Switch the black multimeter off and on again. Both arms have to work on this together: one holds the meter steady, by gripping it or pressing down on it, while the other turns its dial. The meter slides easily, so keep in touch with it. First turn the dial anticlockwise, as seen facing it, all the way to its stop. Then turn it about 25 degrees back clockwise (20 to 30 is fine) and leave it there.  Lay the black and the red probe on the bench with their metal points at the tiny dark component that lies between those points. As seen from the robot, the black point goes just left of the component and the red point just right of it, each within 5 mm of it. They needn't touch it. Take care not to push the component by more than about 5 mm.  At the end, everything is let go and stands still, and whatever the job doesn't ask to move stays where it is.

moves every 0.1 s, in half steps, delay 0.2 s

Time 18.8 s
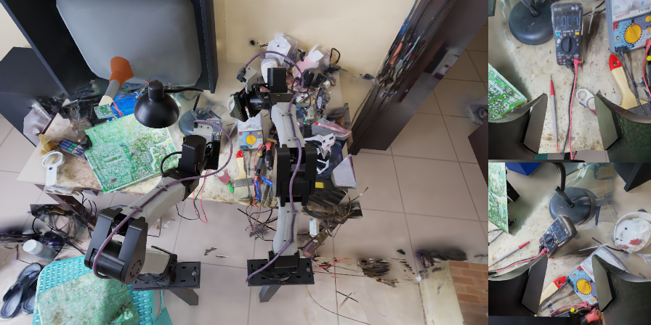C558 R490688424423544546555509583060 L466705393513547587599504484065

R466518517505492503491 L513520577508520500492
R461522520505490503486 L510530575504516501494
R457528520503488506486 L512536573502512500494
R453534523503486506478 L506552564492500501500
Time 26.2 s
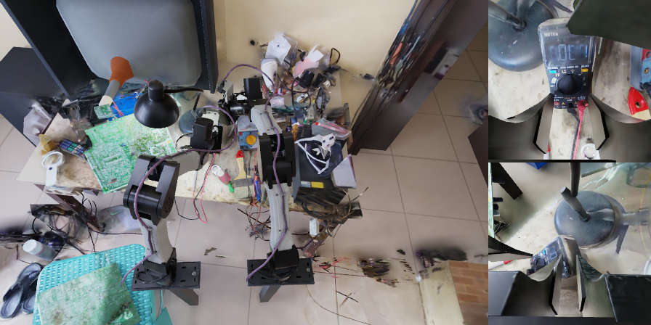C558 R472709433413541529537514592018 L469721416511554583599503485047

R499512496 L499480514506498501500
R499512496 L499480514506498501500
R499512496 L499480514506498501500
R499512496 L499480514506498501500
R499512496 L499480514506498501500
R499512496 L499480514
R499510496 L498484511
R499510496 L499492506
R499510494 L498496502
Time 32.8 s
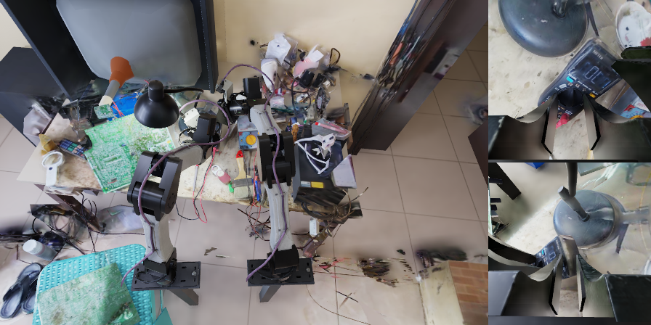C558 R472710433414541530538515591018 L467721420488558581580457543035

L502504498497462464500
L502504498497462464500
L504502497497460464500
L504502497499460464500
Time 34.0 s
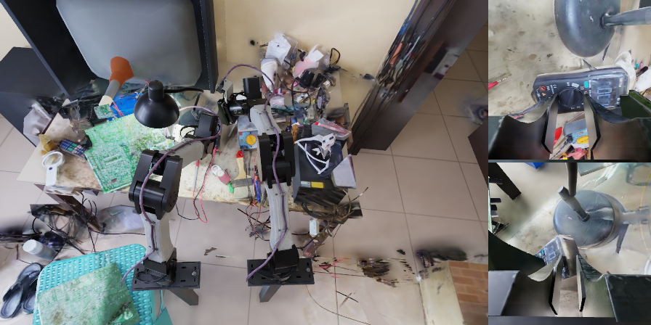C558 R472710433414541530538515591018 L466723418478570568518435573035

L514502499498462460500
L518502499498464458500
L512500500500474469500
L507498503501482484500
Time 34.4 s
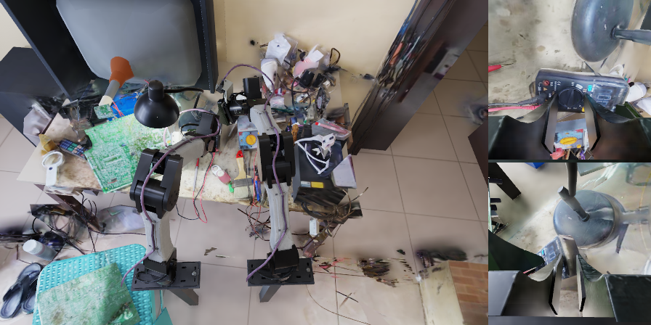C558 R472710433414541530538515591018 L466723417477575562493435576035

L507498503502490489500
L507496503502492491500
L507496505503494493500
L507496505501496494500
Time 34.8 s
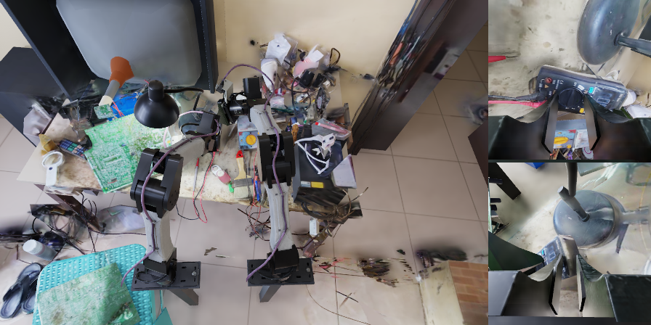C558 R472710433414541530538515591018 L466724417477576561485436575035

L507496505501496496500
L507496505501496496500
L507496505
L507496505
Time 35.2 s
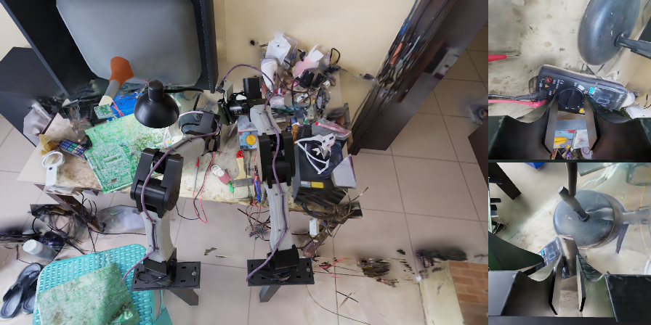C558 R472710433414541530538515591018 L466724417477576560484436575035

L507496505
L507496505
L505496505
L505496505
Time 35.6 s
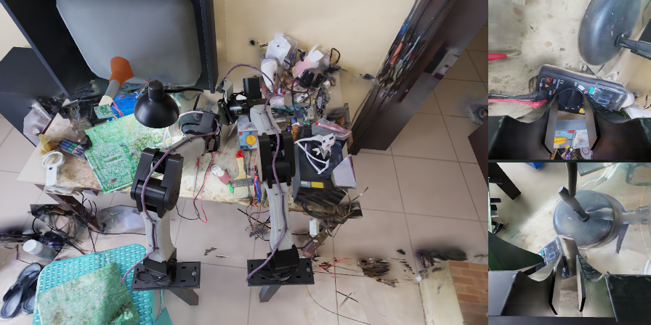C558 R472710433414541530538515591018 L466724417477577560483436575035

L505496505
R500504500 L501492508508510509500
L498488511510520522500
L496486509510528533500
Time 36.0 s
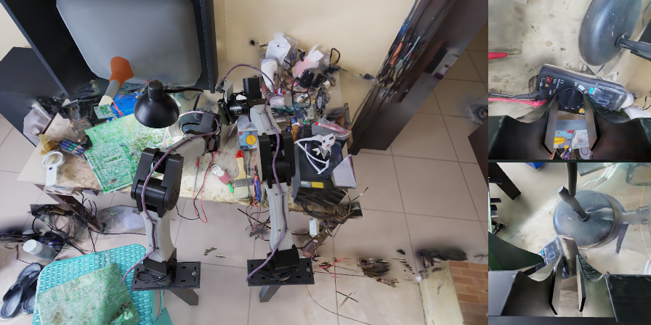C558 R472710433414541530538515591018 L466724417477577560482436575035

L493484505511534539500
L493480505512536541500
L493476505512538541500
L495474505512538541500
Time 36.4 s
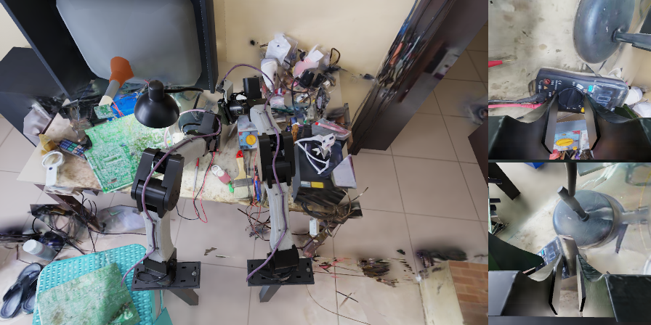C558 R472710433414541530538514591018 L466723418475573564499434575035

L495470505512538541500
L496476503510530529500
L498482502506520519500
L500488502504514511500
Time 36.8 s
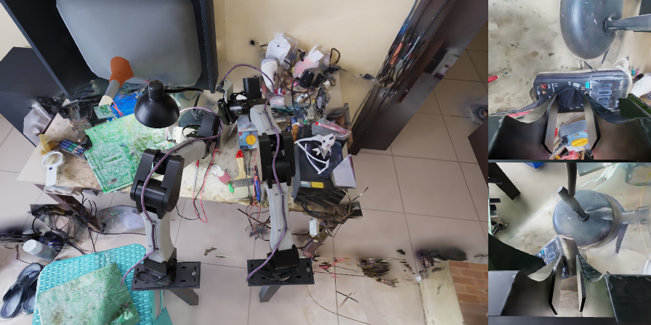C558 R472710433414541530538514591018 L466723418475568568521435573035

L504494501501512508500
L504498501501512506500
L504498501501510504500
L504498501501510504500
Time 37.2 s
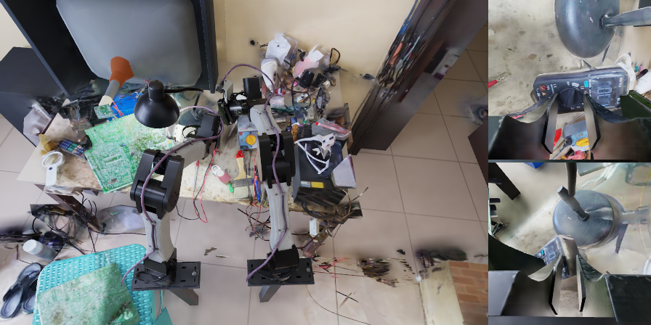C558 R472710433414541530538514591018 L466723418475568569524435573035

L504498501501510504500
L504498501501510504500
L504498501501510504500
L504498501501510504500
L504498499500508502500
L502498500500506502500
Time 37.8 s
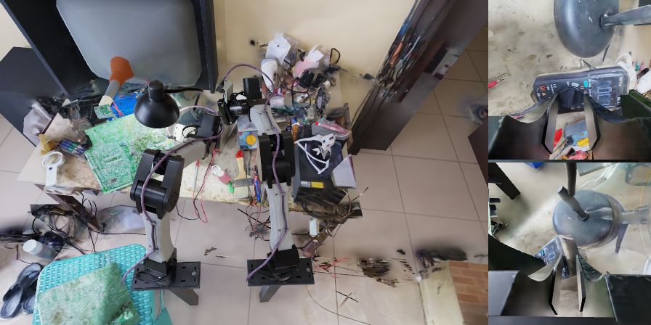C558 R472710434414541530539514591018 L466723418475568569526436572035

L502498500
hold
hold
hold
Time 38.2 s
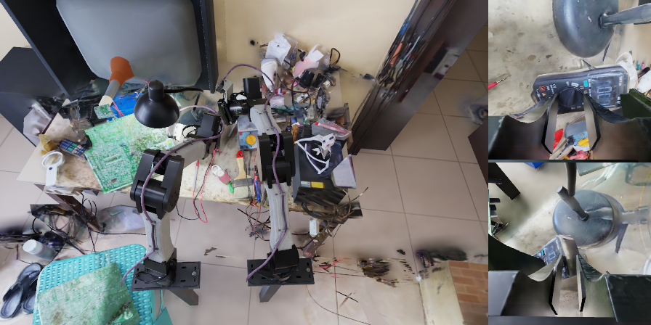C558 R472710434414541530539514591018 L466723419475568569526436572035

L502498500
R498498500 L502498500502502500515
R499492504502500502500 L502498500500502498515
R499486506504500501500 L500500500500500498512
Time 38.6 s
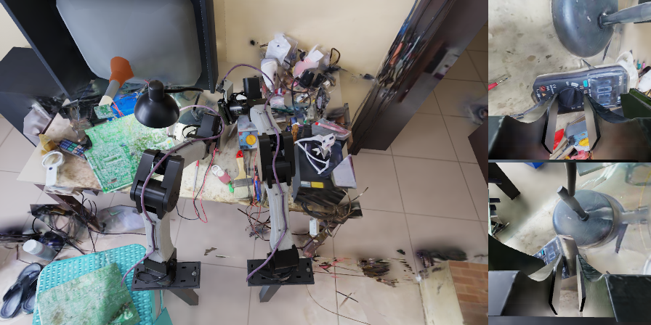C558 R472710434414541530539514591018 L466722419476568570528436572038

R500480508508500500500 L495506495
R498476511511500502500 L495506495
R498474511511500502500 L495506495
R500476510511500502500 L495506495
R498476511511500502500 L495506495
R498476511511500502500 L493506495
R500476510511500502500 L495506495
R498476511511500502500 L495506495
R498476511511500502500 L497506494
R498476511511500502500 L495506495
R498474511511500502500 L495506495
R498476511511500502500 L495506495
R498476511511500502500 L497506494
R498476511511500502500 L497506494
R498476511511500502500 L497506494
R500476510511500502500 L497506494
R500476508508500500500 L497506494
R500478508508500500500 L497506494
R500478508508500500500 L497506494
R500478508508500500500 L497506494
R500478508508500500500 L499506494
R500478508508500500500 L498502498
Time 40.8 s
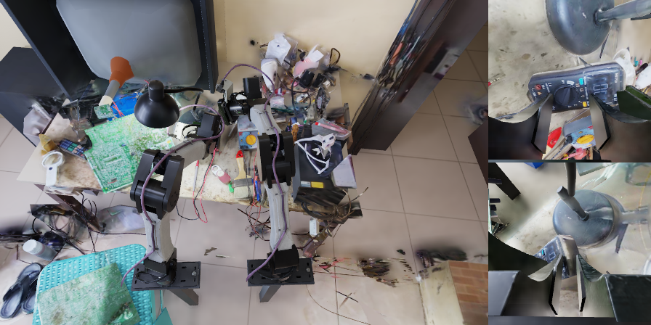C558 R472710434414541530538515591018 L467722419478568570528436571050

R500478508508500500500
R500478508508500500500
R500478508508500500500
R500478508508500500500
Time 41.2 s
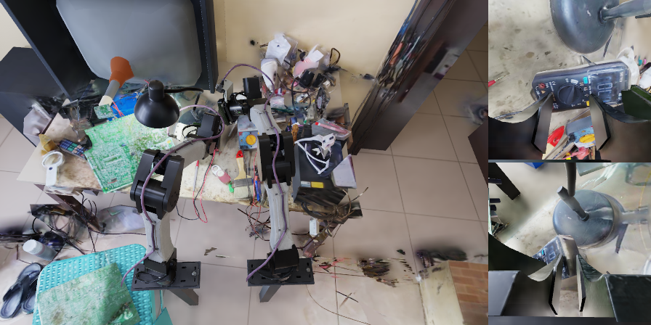C558 R472710434414542530539515591018 L467723418478568569528436572050

R500478508508500500500
R499478506508500500500
R499480506509500502500
R499480506509500502500
R499480506507500503500
R499480506509500502500
R499480506509500502500
R499480506509500502500
R499480506509500502500
R499480506509500502500 L498476502506498499500
R499480506509500502500 L498454502509498496500
R499482506507500503500 L498434500515498495500
R501482506506500501500 L498414500519498494500
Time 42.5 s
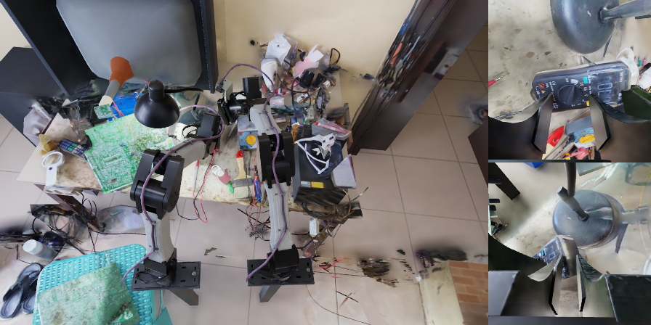C558 R471710434414542530539514591018 L467723418477568569528436572050

R503484506506500501500 L499410492518508499500
R503484506 L497416484517516503500
R503484506 L492444469509528515496
R505484505 L490472457503538526500
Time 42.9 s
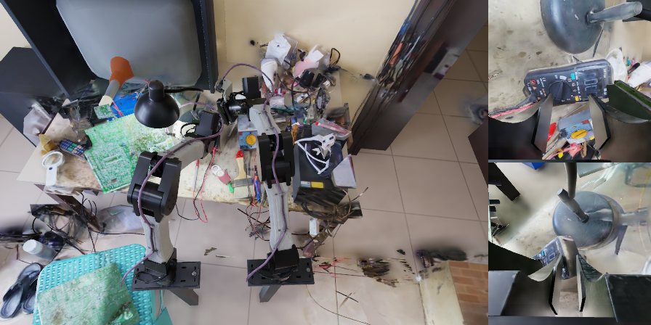C558 R471709434414541530539514591018 L467714418479564574528431567049

R505484505 L487488452500546533494
R505484505 L488486456500548535500
R505484505 L490478457505550536495
R505484505 L493474461507552535500
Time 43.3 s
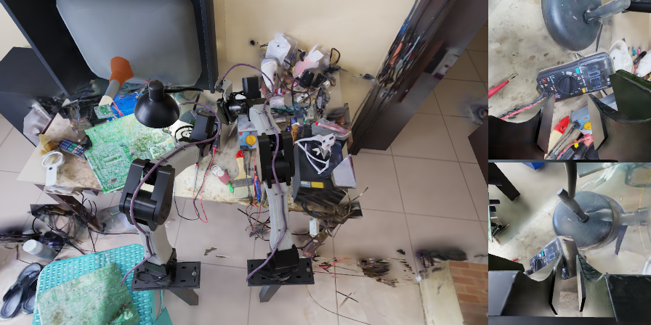C558 R471709434414541530539514591018 L463716412481564574546439565044

R505484505 L494476458507554535495
R503484504 L494478458505554536500
R503484506 L494482458505554538495
R503486504 L494484458505554538500
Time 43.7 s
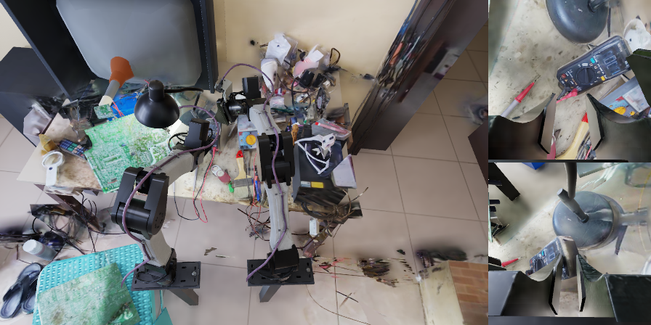C558 R471709434414541530539514591018 L461716405486564576568451554039

R503486504 L494490458505554538495
R505486503 L492494459505554538500
R505486503 L492500459505554538494
R505486503 L494502458507554535500
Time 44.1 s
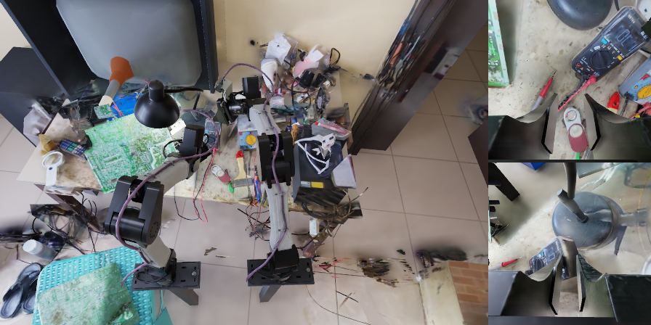C558 R471709434414541530539514591018 L458719398491564576588468537033

R505486503 L495502462506552533494
R505486503 L496500468508548531500
R503486504 L500494478509542527500
R503486504 L501492482510538521500
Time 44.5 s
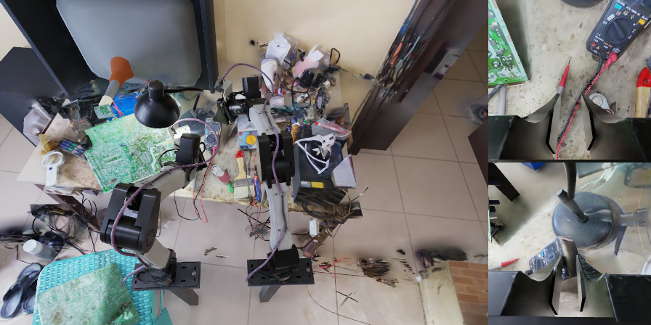C558 R471709434414541530539514591018 L456723392495566575596483521027

R505486503 L503488485511532516500
R505486503 L504486487510530512500
R505486503 L504486487510528512500
R505486503 L504486489510526510500
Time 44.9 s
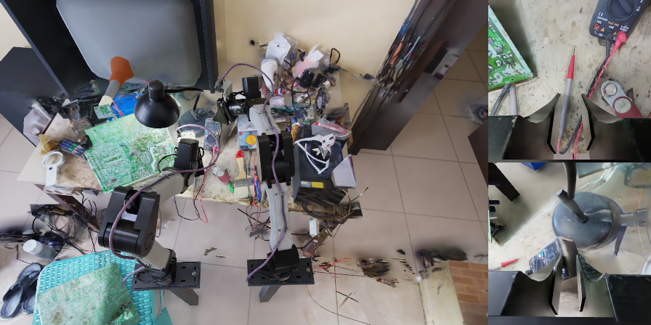C558 R471709434414541530539514591018 L455725389498567575599494508027

R503486504 L504488489510524510500
R502486502 L503484493512518508500
R500486502 L504482497511514506500
R502486502 L504478499513510504500
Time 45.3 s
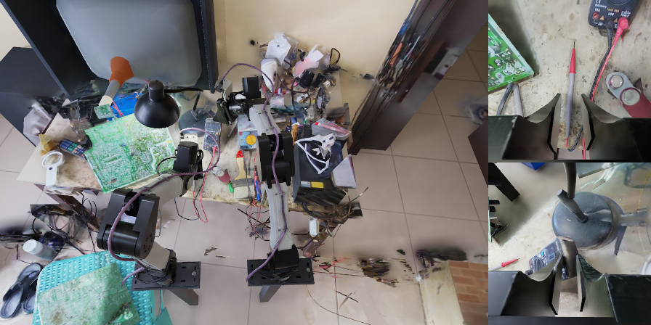C558 R471709434414541530539513591018 L454727387499567574600499502027

R502486502 L506478501512510500500
R502488502 L506478501510510500500
R500486502 L506478499510510500500
R500488500 L508478499510510500500
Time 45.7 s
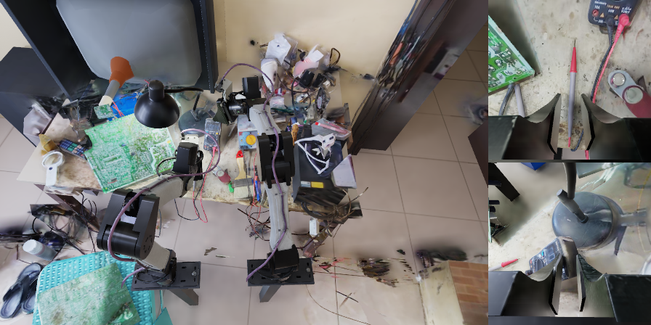C558 R471709434414541530539513591018 L454727387499567575600500501027

R500486500 L508478499510510500500
R502488502 L508478499510508498500
R502488502 L506478499510508498500
R502488502 L506478499510508498500
R500488500 L508478500510508498500
R500488500 L508478499510508498500
R500488500 L508478499510508498500
R502488500 L508478499510508498500
R503458504511500502500 L508494499510512498495
R501428506519500505500 L507512497512514498495
R499414504521498504500 L509522496510516498500
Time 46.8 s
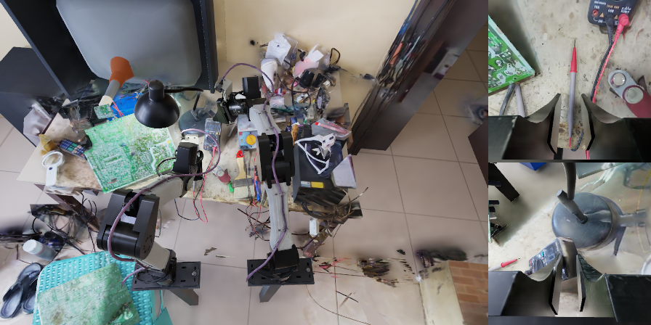C558 R471709435414541531539512591018 L454726387499566575600500501025

R509404506523500504500 L508524500508514499500
R520406508521502504500 L507522507508512499500
R539418513519506503500 L507524507506510499500
R552426517515510503500 L507524503504508499500
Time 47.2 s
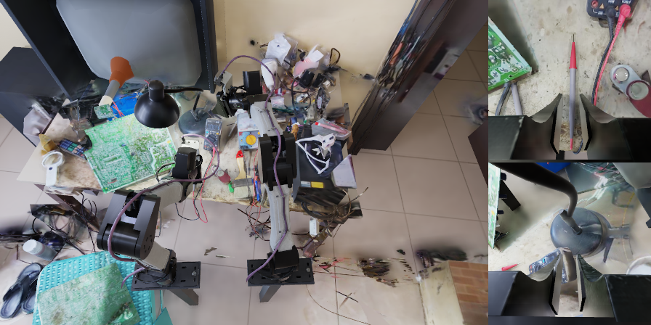C558 R471697435413536535539503592018 L454730386502564577600500497023

R554438516513510504500 L507516503504508499500
R547448513511508502500 L505508503504506499500
R534458508507506503500 L504504501504506499500
R527464505504504501500 L502504502
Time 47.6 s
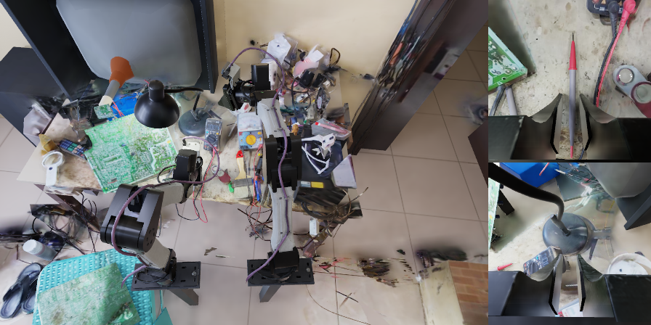C558 R479689438415532542544497590018 L454733387502564577600500497023

R523464504504504501500 L502504500502504500500
R523462502504504501500 L502504500
R522462500504504501500 L502504500
R520462500504504501500 L502504500
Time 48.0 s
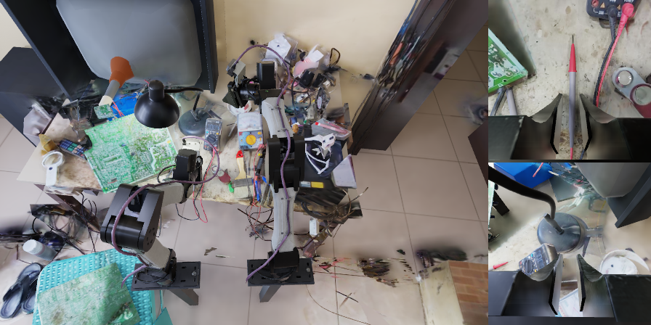C558 R482688439416532544545496589018 L454732387502563578600500497023

R514474499 L502504500
R508486500 L502504500
R506490499 L502504500
R506492499 L502504500
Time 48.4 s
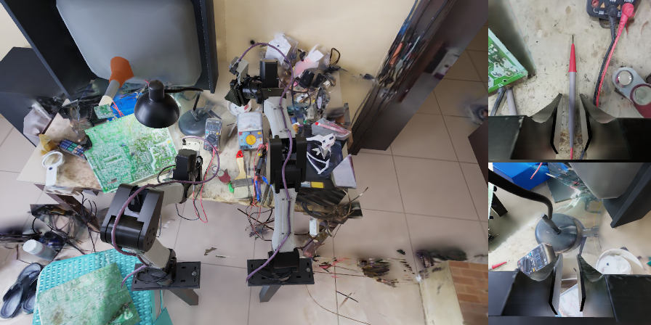C558 R483685440417530546546494588018 L454732387502563578600500497023

R506492497 L502504500
R506494497 L504504497
R507494497 L504504497
R507494497 L502504498
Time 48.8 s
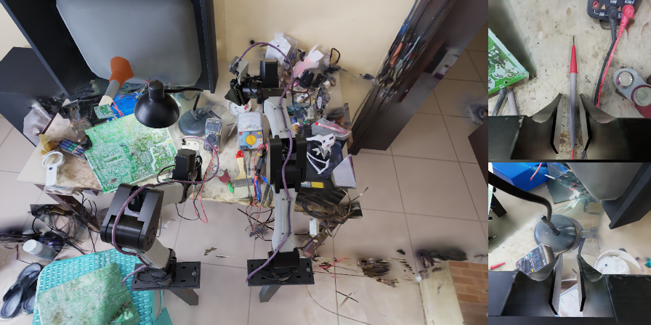C558 R483685440417530546546494588018 L454732387503563578600500496023

R507494497
R506494497
R506494497
R506494497
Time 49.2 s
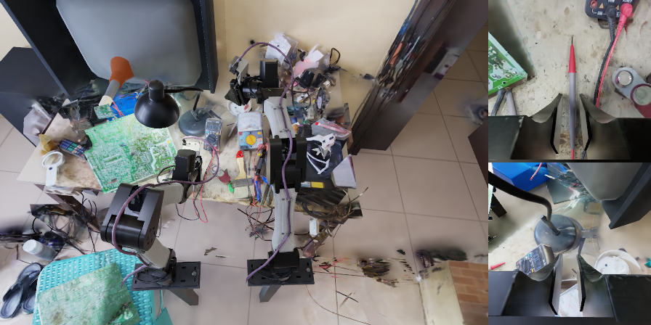C558 R483685440417530546546494588018 L454732387504563578600500495023

R506494497
R506494497
R506496497
R506498497
R504502497
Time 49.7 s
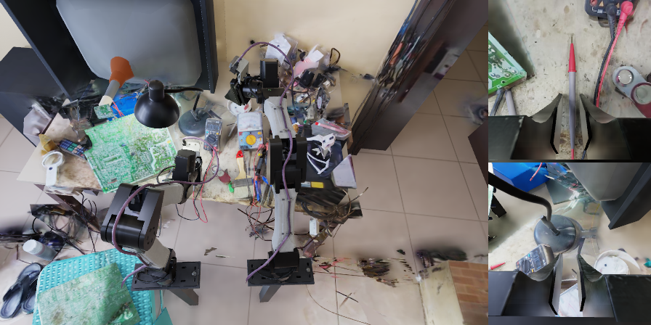C558 R484684440417530547547493588018 L454733387504563578600500495022

R501506496
R499506496
R499506496
R499506496
R499506496
R499506496 L502500500500498500478
R499506496 L500500500500498500478
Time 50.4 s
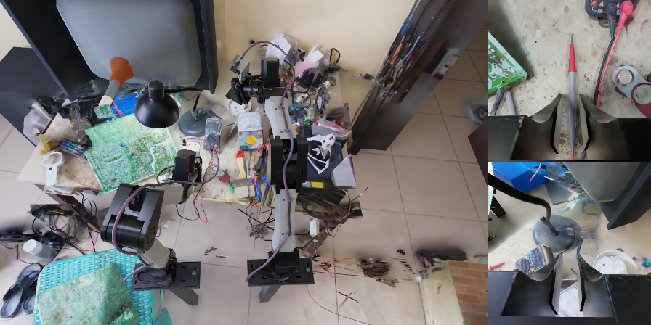C558 R484683440417529547547493588018 L454733387504563578600500495023

R499506496 L500500500500498500490
R499506496 L502500500500498500492
R499506496 L502500500500498500492
R499506496 L500500500500498500492
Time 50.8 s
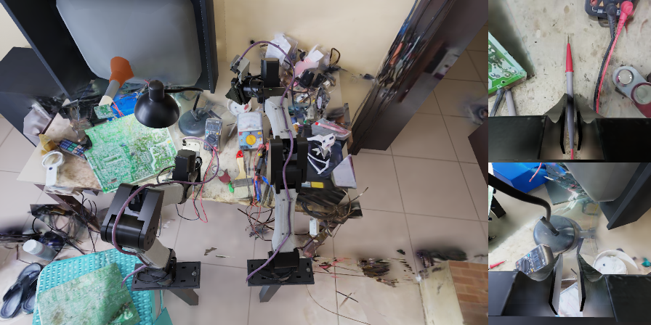C558 R484683440417530547547493588018 L454733387504563578600500495009

R500506498
R500506498
R500506498
R500506498
R500506498
R500506498
R500506498
R500506498
R500506498
R500506498 L494492501500494500492
R500506498 L490486500502488502492
R500504498 L487482498502482502492
L489480496500478502492
L491478498502474500492
L490474502502470500492
L486480503502468500492
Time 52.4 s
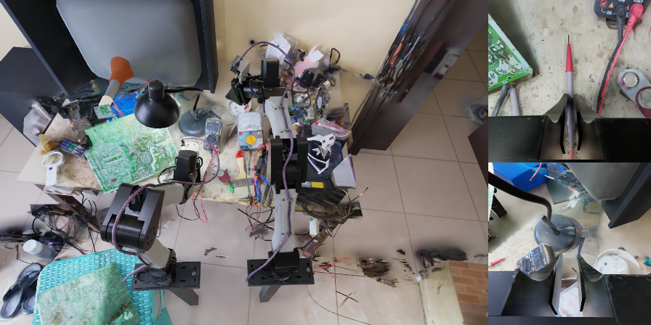C558 R484684439417530547547494588018 L452733387496563578600502504009

L485484505500466500492
L487486507500474500492
L487488508502474500492
L489494506500476500492
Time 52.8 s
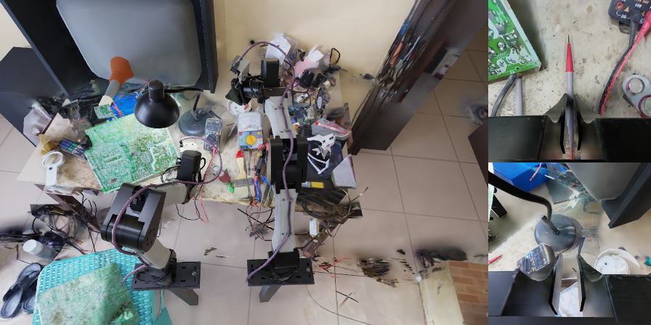C558 R484684439417530547547494588018 L450732386485562577598502518009

L491496506502478500492
L494494509502482500492
L497496505502490500492
L498502502500494498492
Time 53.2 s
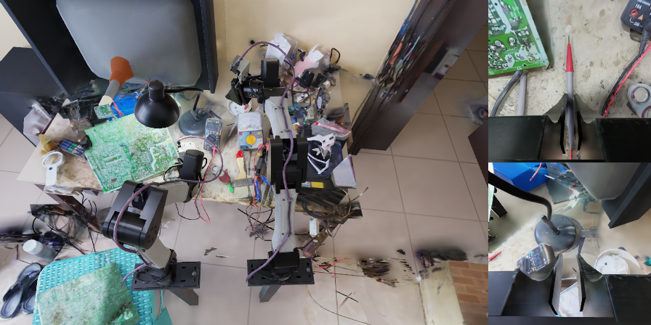C558 R484684439417530547547494588018 L449733386479562576597501526009

hold
hold
hold
hold
hold
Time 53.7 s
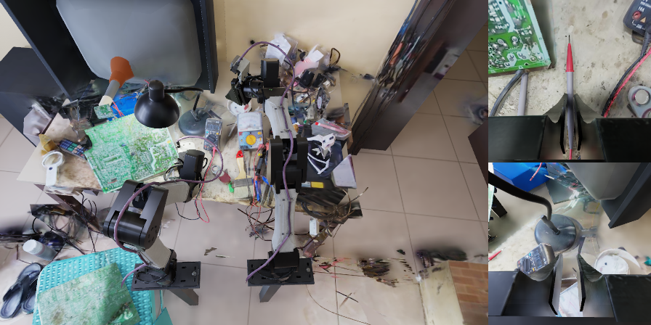C558 R484684439417530547547494588018 L449733386478562576596501527009

L496502501
L493500497498498502492
L493500497
L497500496
